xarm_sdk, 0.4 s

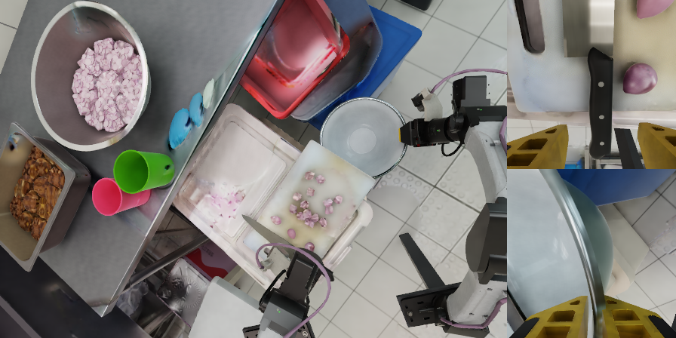R 430 -291 -21, 19 60 -78, -21 -75 -63, 7. L 189 59 77, 0 -3 -100, 64 -77 2, 48. Camera 422 -157 869, 7 31 -95, -34 -88 -32
right.set_servo_cartesian([429.5, -291.1, -20.5, -140.9, -1.2, -16.3])
right.set_gripper_position(64)
left.set_servo_cartesian([189.4, 58.8, 76.9, 178.7, 0.9, 39.5])
left.set_gripper_position(433)

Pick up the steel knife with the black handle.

right.set_servo_cartesian([429.6, -291.1, -20.5, -140.9, -1.2, -16.3])
right.set_gripper_position(0)
left.set_servo_cartesian([185.9, 46.4, 74.9, 180.4, 0.5, 39.2])
left.set_gripper_position(426)
